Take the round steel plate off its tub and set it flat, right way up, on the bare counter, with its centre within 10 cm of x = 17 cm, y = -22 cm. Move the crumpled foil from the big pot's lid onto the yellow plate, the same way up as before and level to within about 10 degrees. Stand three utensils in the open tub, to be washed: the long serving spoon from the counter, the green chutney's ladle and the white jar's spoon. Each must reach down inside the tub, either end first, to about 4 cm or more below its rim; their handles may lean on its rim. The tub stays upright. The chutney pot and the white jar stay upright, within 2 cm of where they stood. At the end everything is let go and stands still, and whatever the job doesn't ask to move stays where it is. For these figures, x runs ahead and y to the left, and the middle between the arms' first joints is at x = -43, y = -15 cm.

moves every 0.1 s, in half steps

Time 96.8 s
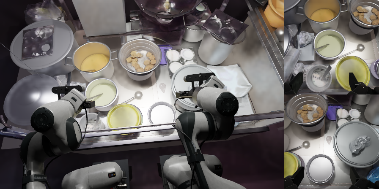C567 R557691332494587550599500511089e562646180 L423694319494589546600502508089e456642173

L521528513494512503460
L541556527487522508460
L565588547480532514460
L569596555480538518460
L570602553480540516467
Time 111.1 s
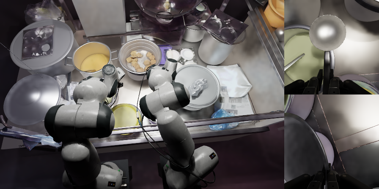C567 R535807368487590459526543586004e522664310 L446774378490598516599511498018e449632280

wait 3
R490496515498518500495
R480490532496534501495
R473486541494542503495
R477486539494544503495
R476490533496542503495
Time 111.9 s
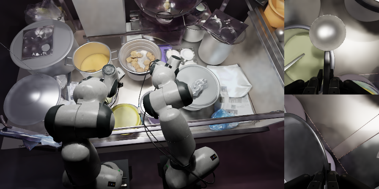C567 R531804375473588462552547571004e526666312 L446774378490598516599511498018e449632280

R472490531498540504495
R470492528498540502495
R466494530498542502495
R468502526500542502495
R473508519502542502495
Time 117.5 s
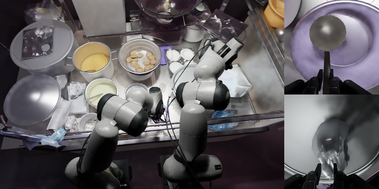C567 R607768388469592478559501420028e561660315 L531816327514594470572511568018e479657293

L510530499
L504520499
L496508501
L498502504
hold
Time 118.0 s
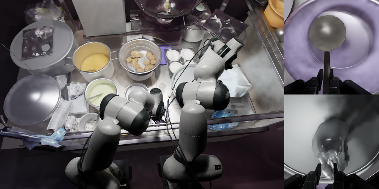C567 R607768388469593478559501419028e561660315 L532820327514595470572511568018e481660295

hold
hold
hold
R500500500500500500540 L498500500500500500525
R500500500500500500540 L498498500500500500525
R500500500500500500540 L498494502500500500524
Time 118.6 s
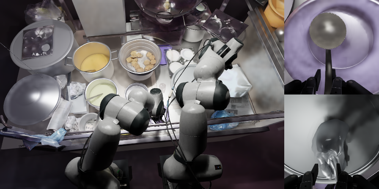C567 R607768388469593478559501420044e561660315 L532820327514595470572511568030e480660294

R500500500500500500540 L498490502500500500516
R500500500500500500540 L485460508500496502507
R500500500500500500531 L472432515500492502500
R500500500500500500522 L432418529503476504500
R500500500500500500513 L400428538505464505500
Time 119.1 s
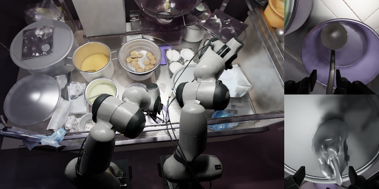C567 R607768388469593478559501420087e561660315 L524806332515595474563511577042e475650290

L378450539507460507500
L384456537507458509500
L388460540507458509500
L386464538507458509500
L378472539505460509500
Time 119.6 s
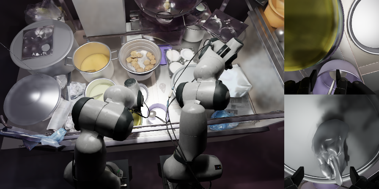C567 R607768388469593478559501420089e561660315 L492796344516598486528509596042e464638284

L378476537505460511500
L380480537505460511500
L379484535505460511500
L374488536503460510500
L374488536501462510500
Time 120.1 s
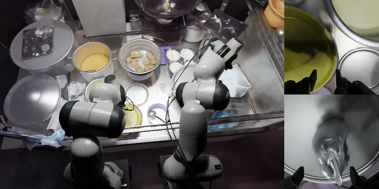C567 R607768388469593478559501420089e561660315 L463792353511599494493507600042e458635283

L376490538501462510500
L378492539501460510500
L376494536498460512500
L376492536498462512500
L378490539496462512500
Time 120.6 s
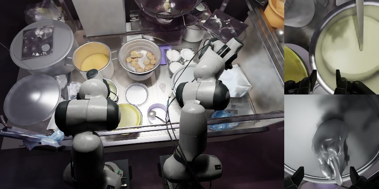C567 R607768388469593478559501420089e561660315 L427788364502600497454503589042e452639288

L376492538497460510500
L380494537495462509500
L385496536495464509500
L421518522495476507500
L452540514497486506500
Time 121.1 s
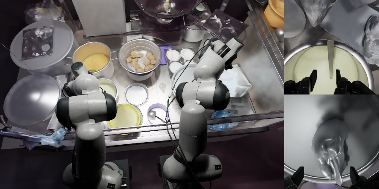C567 R607768388469593478559501420089e561660315 L400788372496600494431502572042e448646295

L485536504500492502500
L497514506
L502494502
L500496498
L499502496
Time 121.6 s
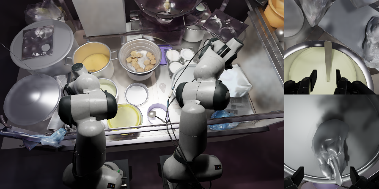C567 R607768388469593478559501420089e561660315 L398792372495600493428501570042e447650298

hold
hold
hold
L500526502
L501552504500502500500
L499572504
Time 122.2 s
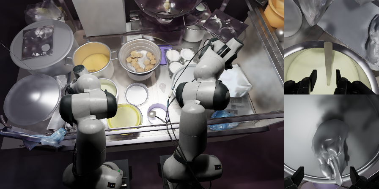C567 R607768388469593478559501420089e561660315 L399799372495600493429501570042e447653300

L499570504502504500500
L498548504
L498536502
L498516502
L500504502
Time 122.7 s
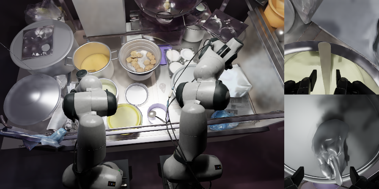C567 R607768388469593478559501420089e561660315 L398809372495600494430501571042e445660304

L502498502
hold
hold
hold
hold
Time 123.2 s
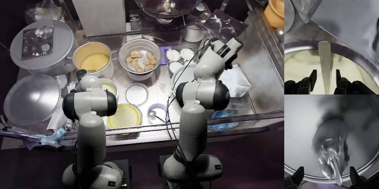C567 R607768388469593478559501420089e561660315 L398809372495600494430501571042e445660304

L500500500500500500460
L500500498500500500460
L498502498500500500462
L498502498500500500471
L498502498500500500480
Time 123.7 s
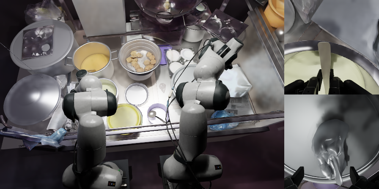C567 R607768388469593478559501420089e561660315 L398809372495600494430501571019e445660304

L498502498500500500482
L497482496500500500482
L497460496500502500482
L488420480500516500490
L484394468498528500490
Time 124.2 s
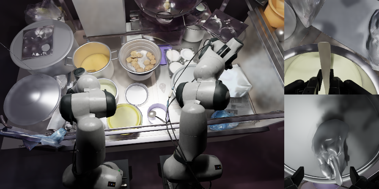C567 R607768388469593478559501420089e561660315 L397802371495600494434501575019e445655301

L491380463498538498490
L502376472498542498490
L533390492500542500490
L554406503500542500490
L565444510500534500490
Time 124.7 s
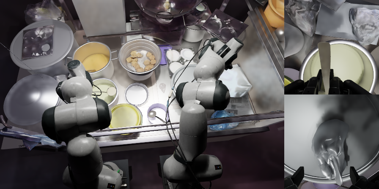C567 R607768388469593478559501420089e561660315 L402773367495600496466502594019e445634283

L560468508498526500490
L528490502498514500490
L508496501
L492498499
L496498499
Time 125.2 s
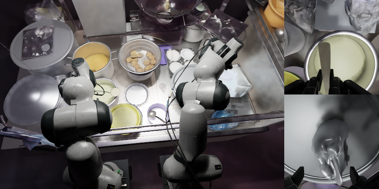C567 R607768388469593478559501420089e561660315 L409769368495600496477503597019e447632280

hold
hold
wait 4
L536498505502514500490
L573496509502528500490
L617506513502536500490
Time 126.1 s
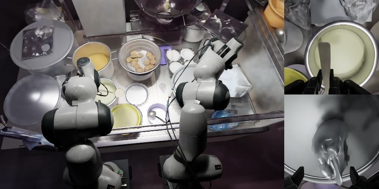C567 R607768388469593478559501420089e561660315 L420768369494600497491502600019e449631279

L625516512500538500490
L625526514500538500490
L623528514502536500490
L623532514502536502490
L625534514502534500490
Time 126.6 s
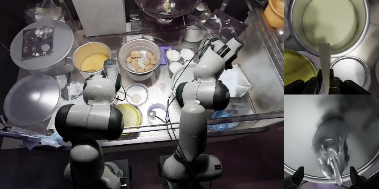C567 R607768388469593478559501420089e561660315 L454774372493600500526502597019e458633280

L625534514500532500490
L622534512500532500490
L623536504500532502490
L625538500502532500490
L624542492502530500490
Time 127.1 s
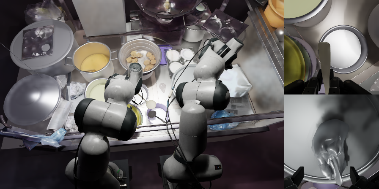C567 R607768388469593478559501420089e561660315 L487783372494600502553502585019e469640284

L621544487500530500490
L617552483500528500490
L615556483500526498490
L580570486502520500490
L552578491502512500490
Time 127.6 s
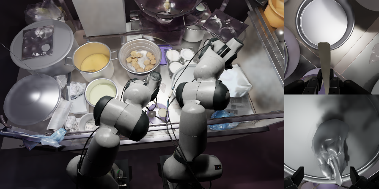C567 R607768388469593478559501420089e561660315 L513796367494600503570502571019e479649287

L518568500
L508554503
L503528504
L504518501
L504510501
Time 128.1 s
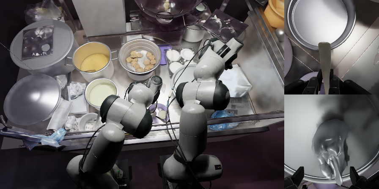C567 R607768388469593478559501420089e561660315 L515808367494600504572502570018e483658291

L502506500
L502506502
L502506502
L502506502
L502506502
L502504500
hold
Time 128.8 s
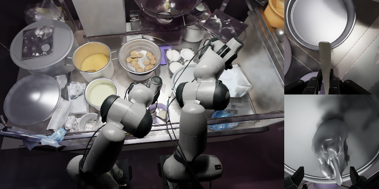C567 R607768388469593478559501420089e561660315 L515808367494600504572501570018e483658292

hold
hold
L500498500500502500528
L500496500500502500528
L500494500498500500528
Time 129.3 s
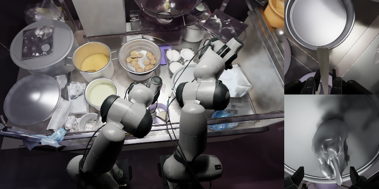C567 R607768388469593478559501420089e561660315 L515808368495600504572501569031e483657291

L498490498498500500519
L487456490498506500510
L476424483498512500500
L430414461494530497500
L396430446491546495500
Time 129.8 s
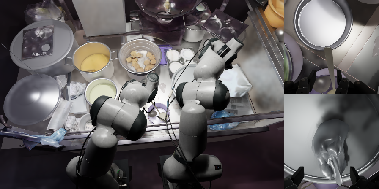C567 R607768388469593478559501420089e561660315 L507794364497600502582502557046e475646286

L370454441491550493500
L376454448491550495500
L386452447490552497500
L386452447488550496500
L378454446488548498500
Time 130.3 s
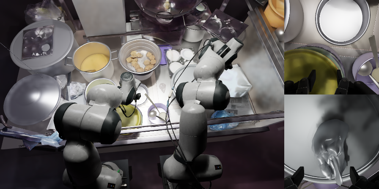C567 R607768388469593478559501420089e561660315 L475783351500600494599501514046e454631277

L378454446488550498500
L382454448490550501500
L380456446490550501500
L376456448490550503500
L378454448489548505500
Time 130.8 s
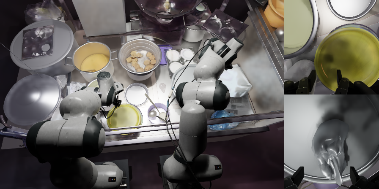C567 R607768388469593478559501420089e561660315 L443772339495599486595501468046e444623264

L383454451489546507500
L387456451491546505500
L416492461494532503500
L442524466496518503500
L482530484498510502500
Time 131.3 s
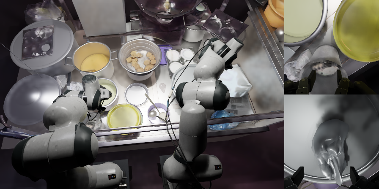C567 R607768388469593478559501420089e561660315 L421767330487598483582501442046e440620256

L494512497
L498492498
L499494494
L499500494
L499500496
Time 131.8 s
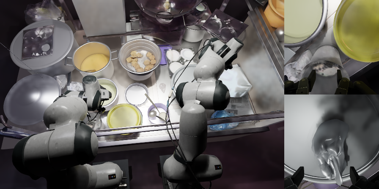C567 R607768388469593478559501420089e561660315 L421769330487598483581501441046e440620257

L501500496
L500498498
hold
hold
hold
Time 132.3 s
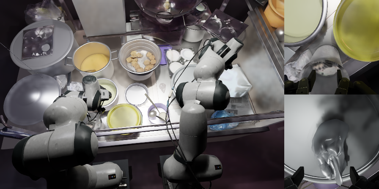C567 R607768388469593478559501420089e561660315 L421769330487598483581501441046e440620257

hold
L499524496
L497548492
L495568491
L493564493
L492546497
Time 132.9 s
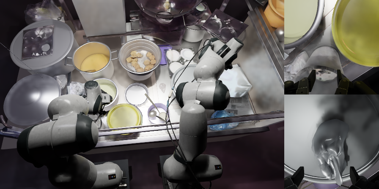C567 R607768388469593478559501420089e561660315 L420780327487598483581500441046e439624265

L494534497
L496518499
L498506502
hold
hold
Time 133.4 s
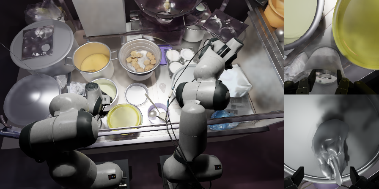C567 R607768388469593478559501420089e561660315 L420784327487598483581501441046e438625269

hold
hold
L498500500500498500460
L498502500500498500460
L498502500500500500460
L500502500500500500467
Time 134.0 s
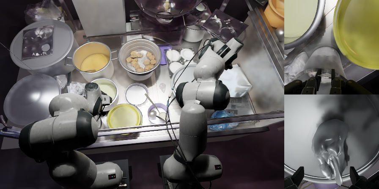C567 R607768388469593478559501420089e561660315 L419784327487598483581501442021e438625268

L498504498500500500476
L498504498500500500483
L503482508500498500483
L508460517500498500483
L489414525499488496490
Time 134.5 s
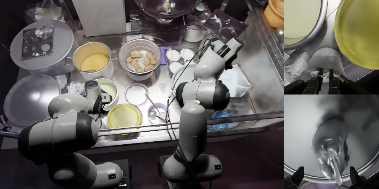C567 R607768388469593478559501420089e561660315 L420779329487598483582501443017e438624265

L467388522497478492490
L439376516498470486490
L434382510498468486490
L442384509496464485490
L450378512496462487490
